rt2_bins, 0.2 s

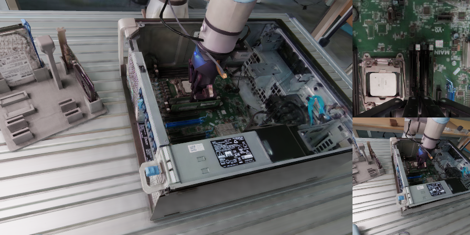R 391 -32 50, 0 0 -100, 100 1 0, 2. Camera 737 -264 497, -52 30 -80, 27 95 18

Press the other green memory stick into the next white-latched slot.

0 128 128 131 128 128 128 255
